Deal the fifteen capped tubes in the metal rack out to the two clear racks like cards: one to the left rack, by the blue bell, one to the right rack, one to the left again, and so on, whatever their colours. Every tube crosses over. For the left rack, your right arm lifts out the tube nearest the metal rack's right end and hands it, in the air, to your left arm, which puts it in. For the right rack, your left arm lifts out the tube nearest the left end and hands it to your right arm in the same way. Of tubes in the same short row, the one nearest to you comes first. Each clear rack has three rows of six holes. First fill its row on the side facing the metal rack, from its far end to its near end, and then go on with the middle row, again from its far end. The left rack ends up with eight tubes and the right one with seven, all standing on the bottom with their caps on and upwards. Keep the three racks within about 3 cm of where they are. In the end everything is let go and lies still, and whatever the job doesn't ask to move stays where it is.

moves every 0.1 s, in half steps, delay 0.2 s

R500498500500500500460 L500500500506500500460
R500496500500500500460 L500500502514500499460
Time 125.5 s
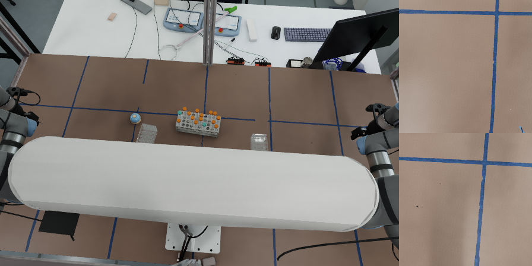C566 R701805378493600498600507500088 L290798395496600496600504495088

R500494500500500500460 L500500502520500498460
R500492500 L502498502524500498490
R500490502500500500460 L502498502526500498462
R500492502500500500469 L502498502520500498477
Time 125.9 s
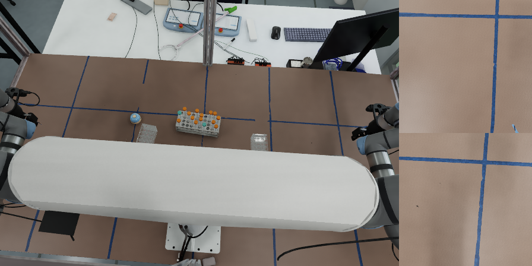C566 R701805378493600497600507500065 L290798395497600502600504495059

R498492502500500500483 L502498502520500498488
R498492502500500500487 L502498502522500498488
R498490502500500500492 L502498502524500498500
R500490502 L502498502526500498500
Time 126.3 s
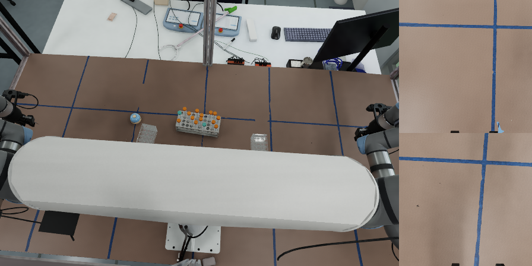C566 R701804378493600497600507499036 L290798395497599511600503495036

R500490502 L500500502526500498500
R500492502 L500500500520500498500
R498494502 L500500500514500499500
R498494502 L500500500508500499500
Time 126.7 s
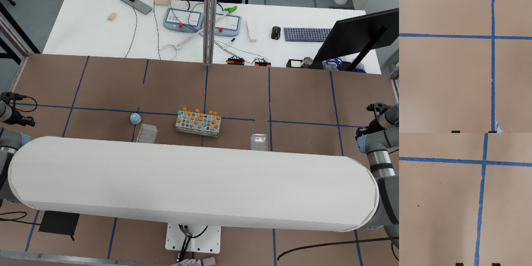C566 R701803378493600497600507499034 L290797396498598521600503496036

R498496502
hold
hold
hold
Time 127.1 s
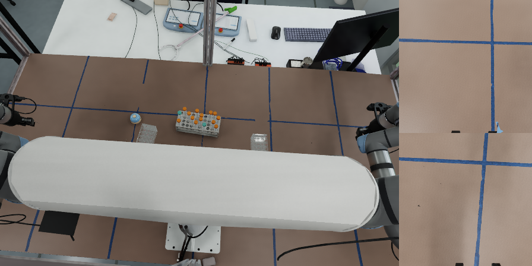C566 R701803378493600497600507499034 L290797396498597525600503496036

hold
hold
R493502509
R465506539498498496500
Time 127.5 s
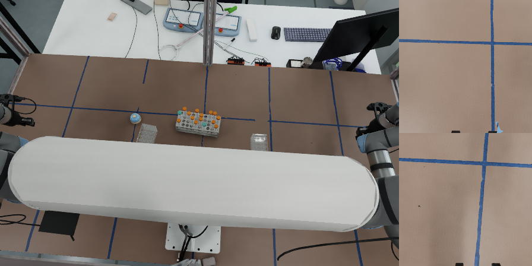C566 R700803379493600497600507500034 L290797396498597525600503496036

R422512582495496490500
R362522631495492486500
R288532671492490481500
R316528642495492484500
R251536653497490482500
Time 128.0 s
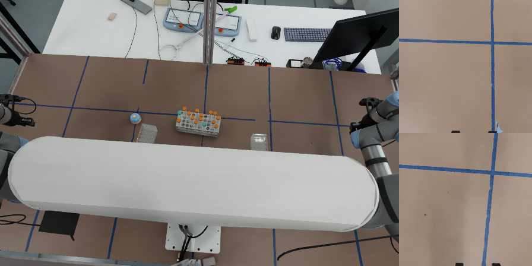C566 R689804390497600496600503502034 L290797396498597525600503496036

R306528609497494488500
R228538619499492486500
R286530585499494490500
R196538589501492490500
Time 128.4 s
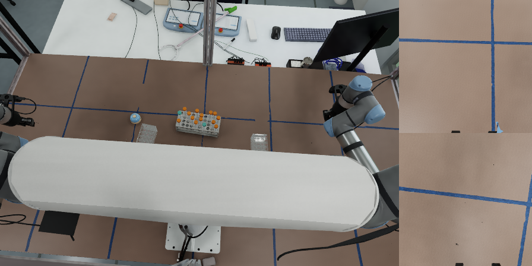C566 R663807407504600494600496505034 L290797396498597525600503496036

R258530561502494494500
R167532553504492494500
R240524534504494496500
R154524514506492498500
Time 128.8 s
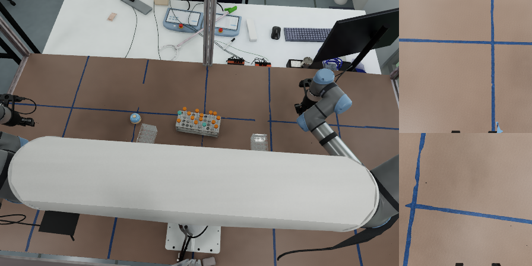C566 R631811418508600495599492509034 L290797396498597525600503496036

R233518502504494500500
R159512478506494502500
R237508474504496502500
R179498446504496504500
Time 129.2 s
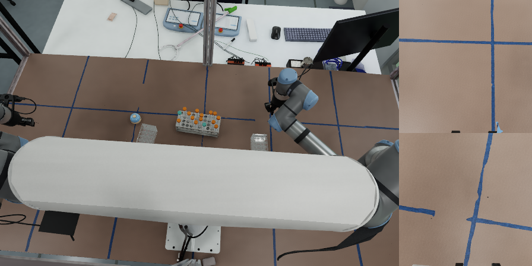C566 R594813420509600498599491511034 L290797396498597525600503496036

R256496452504498504500
R216486429505498508500
R289488442502498506500
R268480423503498508500
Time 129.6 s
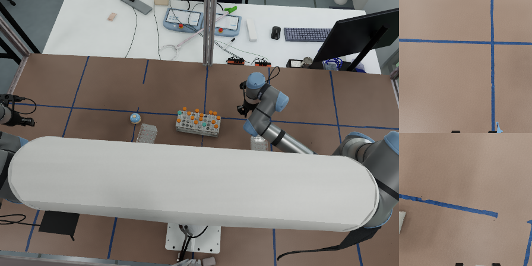C566 R560813415508600500599493513034 L290797396498597525600503496036

R277476419503498508500
R310478424503500508500
R363484442
R417490462
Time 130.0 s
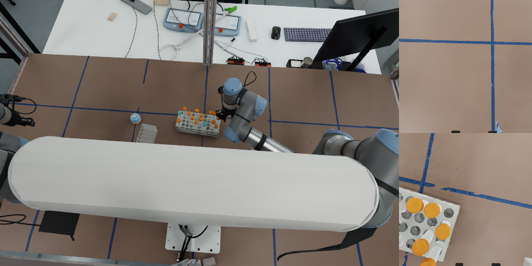C566 R532810406504600502599496514034 L290797396498597525600503496036

R456496479
R479500490
R492502495
hold
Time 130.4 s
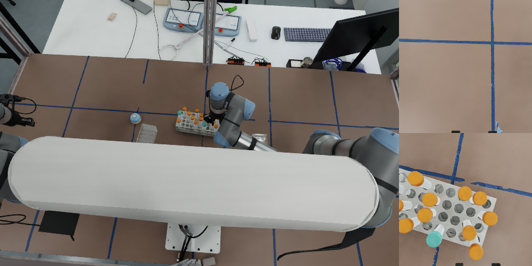C566 R522809402502600502599497513034 L290797396498597525600503496036

R506504502
R508502503
R508502503
R508502503
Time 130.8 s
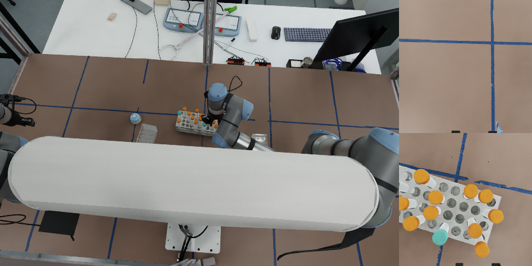C566 R521809401502600502599497513034 L290797396498597525600503496036

R506502504
R504500504
hold
hold
hold
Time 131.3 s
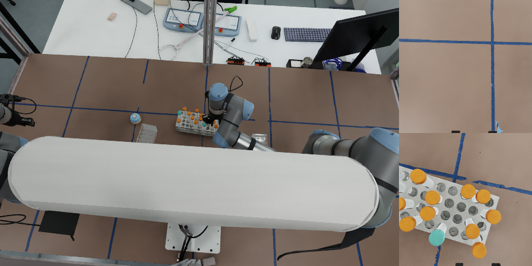C566 R522809402503600502599497513034 L290797396498597525600503496036

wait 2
R500506500 L500500500501460490500
R500512502 L500500500500420480500
R502518504 L500500500502384470500
R504522506 L500500500501360464500
R504526506 L500500500503348460500
